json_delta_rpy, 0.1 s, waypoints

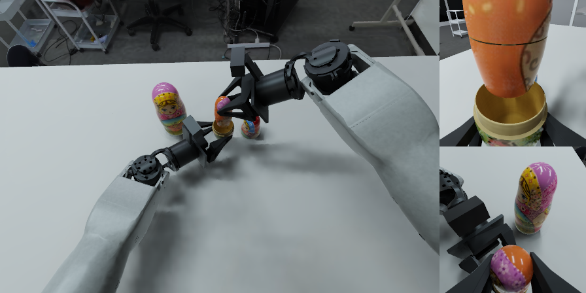R 542 -8 174, 8 85 -53, 100 -9 1, 33. L 540 -4 64, 56 -82 -13, -82 -56 -2, 49. Camera 254 -10 559, 44 3 -90, -1 -100 -3

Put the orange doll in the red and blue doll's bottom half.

{"right": {"position": {"x": -0.8, "y": 0.3, "z": -36.9}, "rotation": {"roll": -0.1, "pitch": -0.2, "yaw": 0.8}, "grip": 0.25}, "left": {"position": {"x": 0.0, "y": 0.1, "z": 0.2}, "rotation": {"roll": -0.1, "pitch": 0.3, "yaw": 0.2}, "grip": 0.06}}
